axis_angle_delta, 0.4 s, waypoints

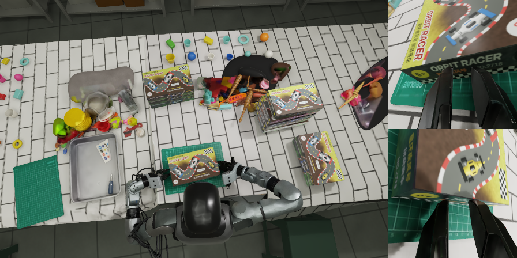R 221 -93 32, 36 74 -57, 73 15 66, 18. L 190 151 30, 37 -83 -41, -89 -20 -40, 17. Camera 73 41 1074, 30 -2 -95, -3 -100 1

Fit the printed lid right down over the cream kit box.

right position: 0.0 -0.6 0.7; rotation: 0.67 0.48 0.57 0.9; gripper: 1.7
left position: -0.4 1.7 2.6; rotation: 0.21 0.98 -0.05 0.3; gripper: 1.7
